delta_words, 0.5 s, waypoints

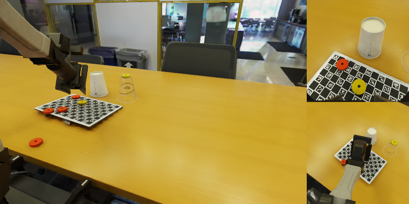R -311 298 686, -3 63 78, 100 4 1, 59. Camera 377, 0 45 89, 100 0 0

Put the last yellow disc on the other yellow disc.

R down 40 away 32 tipaway 0 close 1
